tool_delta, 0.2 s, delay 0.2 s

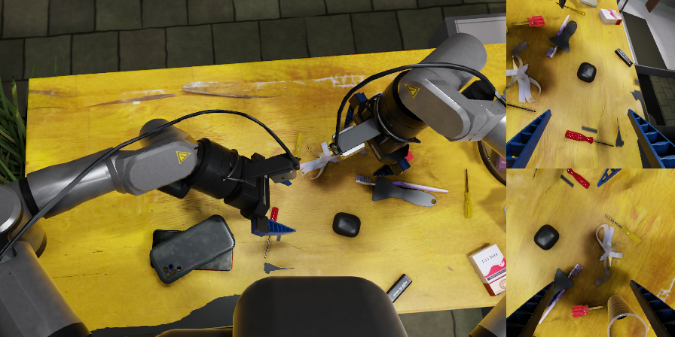R 211 860 264, -18 98 -10, -47 0 88, 100. L 65 892 158, 75 63 -20, 2 -33 -94, 100. Camera 1005, 0 97 25, 100 0 0

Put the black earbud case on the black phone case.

R458500485500501501501 L540511601506468539501
